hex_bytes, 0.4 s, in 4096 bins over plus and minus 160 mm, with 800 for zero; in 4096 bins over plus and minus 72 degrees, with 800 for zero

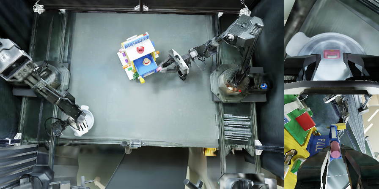R 94 923 303, -90 0 -43, 38 -46 -80, 14. L -308 1041 56, -23 97 -12, -49 -1 87, 41. Camera 1064, 1 98 19, 100 -1 0

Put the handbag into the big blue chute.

800800800800800800FFF7F97DA7D380F803804BB1
